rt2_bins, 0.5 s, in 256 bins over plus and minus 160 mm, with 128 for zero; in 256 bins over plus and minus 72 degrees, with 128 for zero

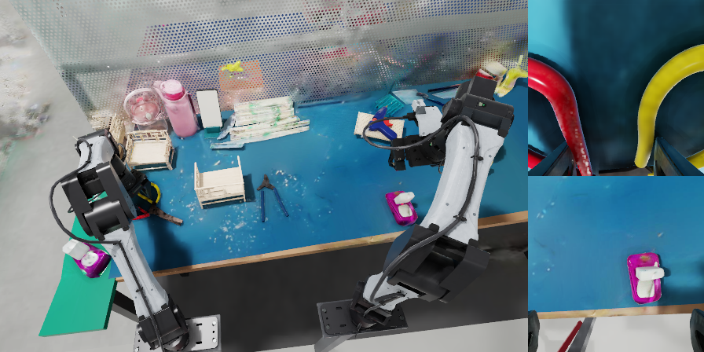R 274 -364 266, 40 1 -92, 1 -100 -1, 96. L 388 356 16, -16 -19 -97, 78 -63 -1, 50. Camera -127 9 847, 56 -4 -83, -10 -99 -2

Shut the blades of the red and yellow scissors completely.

0 128 128 128 128 128 128 4 129 128 135 128 128 128 255
